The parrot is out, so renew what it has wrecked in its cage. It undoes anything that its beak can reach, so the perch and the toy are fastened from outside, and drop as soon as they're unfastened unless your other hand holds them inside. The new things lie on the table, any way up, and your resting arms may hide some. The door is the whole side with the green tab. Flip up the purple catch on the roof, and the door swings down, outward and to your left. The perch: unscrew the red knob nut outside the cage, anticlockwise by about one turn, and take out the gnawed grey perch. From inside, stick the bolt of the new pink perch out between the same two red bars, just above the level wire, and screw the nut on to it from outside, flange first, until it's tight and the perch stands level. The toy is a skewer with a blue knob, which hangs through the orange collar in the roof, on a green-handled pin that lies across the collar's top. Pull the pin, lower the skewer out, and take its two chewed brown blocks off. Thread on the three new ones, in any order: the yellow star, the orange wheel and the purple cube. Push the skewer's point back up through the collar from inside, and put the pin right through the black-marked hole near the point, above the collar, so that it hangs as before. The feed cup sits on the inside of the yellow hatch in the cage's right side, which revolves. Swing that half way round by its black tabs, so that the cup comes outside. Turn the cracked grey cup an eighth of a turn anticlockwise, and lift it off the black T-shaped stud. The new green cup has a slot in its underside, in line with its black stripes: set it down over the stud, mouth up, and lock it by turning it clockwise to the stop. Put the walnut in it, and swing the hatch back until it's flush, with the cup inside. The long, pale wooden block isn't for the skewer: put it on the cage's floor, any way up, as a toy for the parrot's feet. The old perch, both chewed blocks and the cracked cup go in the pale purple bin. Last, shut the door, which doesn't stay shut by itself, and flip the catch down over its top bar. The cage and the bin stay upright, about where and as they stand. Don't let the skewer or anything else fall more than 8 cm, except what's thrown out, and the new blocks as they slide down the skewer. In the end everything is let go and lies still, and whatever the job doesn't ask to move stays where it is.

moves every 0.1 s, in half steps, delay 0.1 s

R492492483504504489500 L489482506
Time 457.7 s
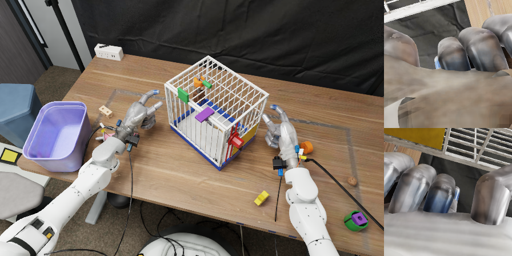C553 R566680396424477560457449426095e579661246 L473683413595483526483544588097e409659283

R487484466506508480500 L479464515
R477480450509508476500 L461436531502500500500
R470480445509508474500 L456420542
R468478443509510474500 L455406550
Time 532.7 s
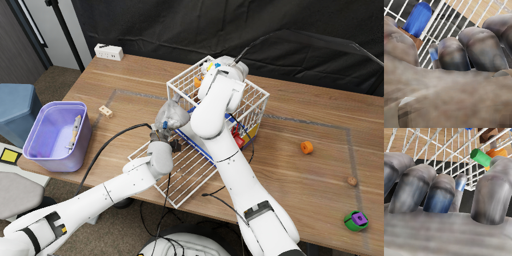C553 R518645402468590529425495434041e543647287 L502679404575541551443501582056e414659288

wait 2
R497512507502498502500 L510508510500500500496
R492522512505496503500 L520518518
R494528511505496503494 L527522521500502500491
R494526509503496504494 L529522521500502500492
R496520509502496502500 L524518519500500500492e538508504
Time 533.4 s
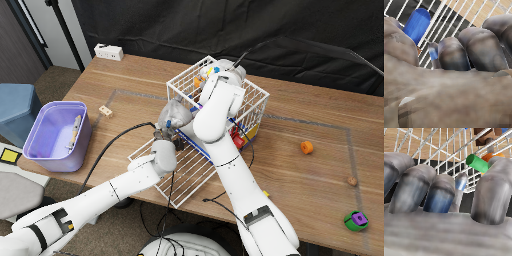C553 R516650404464588531428494431035e543649285 L505682409575541552443501582046e418659290

R496516509502496502500 L524516516500500500495e535508501
R499510504 L514512507498500498465
R502504502 L506506501498502500466
L504500499500502500487
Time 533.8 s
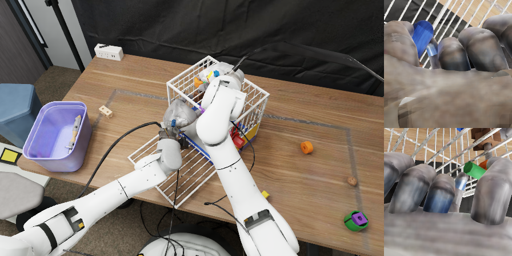C553 R515652405463588530429494430035e543651284 L508684411575541551443501582022e422660291

L502500500500500500487
L502500500500500500487
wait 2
R500498500500500500466
R500498500500500500466
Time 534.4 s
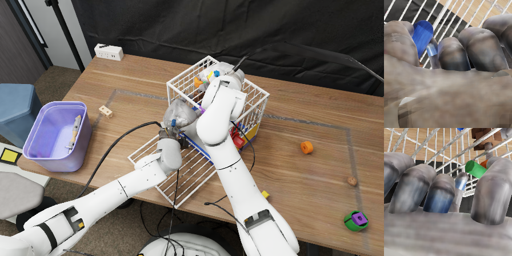C553 R516652405463588531429495430012e543651284 L508684411575541551443501582022e422660291

R500498500500500500490
R500500500500500500490
R500500500500500500490
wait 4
L500500498
L500496498
R510498490 L500498500
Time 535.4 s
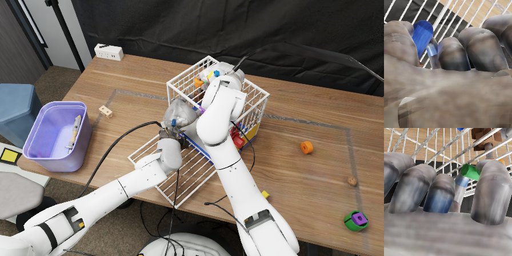C553 R516652405463588531429495430012e544651284 L508684411575541551443501582022e422660291

R522498479 L502498500
R529498473
R531500473
R526500478
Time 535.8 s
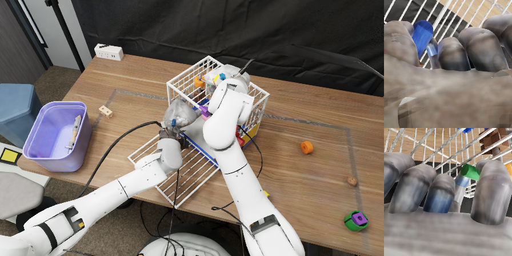C553 R521652400463588531429495430012e547653281 L508684411575541551443501582022e422660291

R519502482 Le506506491
R508502490 Le506506491
R503502495
hold
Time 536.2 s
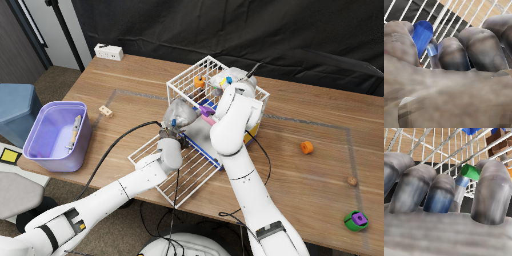C553 R523652398463588531429495430012e549654279 L508684411575541551443501582022e423660290

hold
hold
hold
hold
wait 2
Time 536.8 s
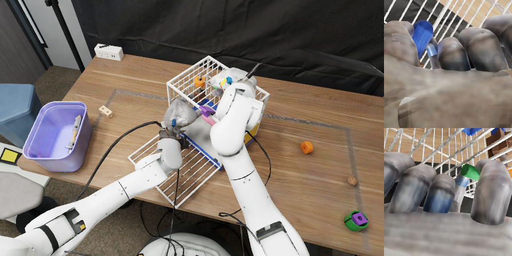C553 R523652398463588531429495430012e549655279 L508684411575541551443501582022e423660290

R498504500503502504490 L500514500
R498508498508504509490 L500532500
R495510497508504511490 L498548498
R497512496506504511490 L498554498
R495510497508504511490 L497568495
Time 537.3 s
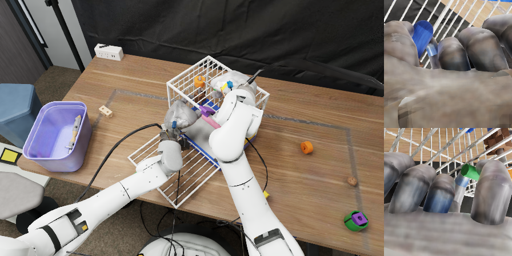C553 R523653398459584536428494431012e547657275 L509686412576537553444499583022e425661290

R497510496508506509490 L494584491493500506490
R497508496503504505520 L495544497
R498504498500500502520 L496510503
R498504500498500502514 L497496505
